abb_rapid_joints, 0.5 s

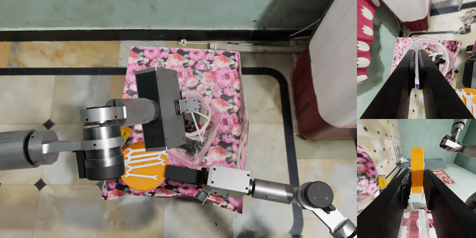R joints 129 -65 -108 -87 -57 -41 1, 341 -55 217, 18 98 -2, 1 2 100, 19. L joints -14 89 -21 -67 -52 71 -2, 477 -91 282, 35 -40 -85, -94 -13 -33, 5. Camera 240 -89 917, 31 3 -95, 1 -100 -3
T_ROB_R: MoveAbsJ [128.9,-64.7,-107.5,-87.1,-56.9,-40.6,0.8], vmax, fine, tool0;
T_ROB_R: g_MoveTo 19.5;
T_ROB_L: MoveAbsJ [-13.7,89.2,-20.5,-66.9,-52.2,71.1,-2.1], vmax, fine, tool0;
T_ROB_L: g_MoveTo 5.0;

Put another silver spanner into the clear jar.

T_ROB_R: g_MoveTo 0.0;
T_ROB_L: MoveAbsJ [-7.8,90.5,-18.6,-62.0,-45.5,62.1,1.9], vmax, fine, tool0;
T_ROB_L: g_MoveTo 1.1;
